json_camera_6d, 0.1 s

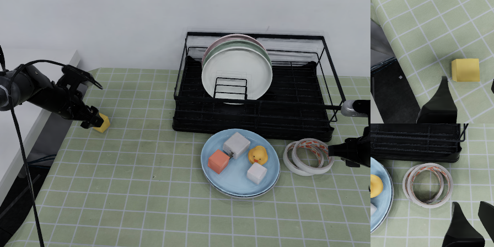R 346 63 611, 5 19 98, 100 2 -5, 30. L -248 -17 770, 29 29 91, 83 40 -39, 60. Camera 615, -4 -66 -75
{"right": {"position": [0.346, 0.063, 0.611], "rotation": [0.029, -0.982, 0.187, 0.998, 0.019, -0.053], "gripper": 0.030}, "left": {"position": [-0.248, -0.017, 0.770], "rotation": [0.474, -0.871, 0.128, 0.833, 0.397, -0.387], "gripper": 0.060}}

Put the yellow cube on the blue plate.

{"right": {"position": [0.346, 0.063, 0.611], "rotation": [0.029, -0.982, 0.188, 0.998, 0.019, -0.053], "gripper": 0.031}, "left": {"position": [-0.237, -0.010, 0.797], "rotation": [0.467, -0.875, 0.130, 0.838, 0.391, -0.380], "gripper": 0.060}}
